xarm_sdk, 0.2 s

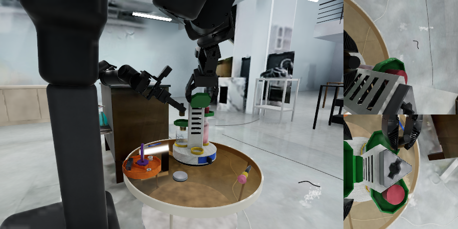R 429 -102 278, 21 51 -83, 92 -39 -1, 77. L 420 22 226, 80 -17 -57, -20 -98 0, 23. Camera -2 -698 377, 44 87 -21, 89 -45 1
right.set_servo_cartesian([429.2, -102.1, 278.2, -179.6, -33.6, 67.0])
right.set_gripper_position(697)
left.set_servo_cartesian([420.2, 21.9, 225.7, 179.6, -55.1, -11.4])
left.set_gripper_position(208)

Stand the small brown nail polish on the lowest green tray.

right.set_servo_cartesian([429.1, -101.9, 278.2, -179.7, -33.6, 66.9])
right.set_gripper_position(563)
left.set_servo_cartesian([417.8, 13.7, 223.9, 179.5, -55.2, -11.9])
left.set_gripper_position(95)
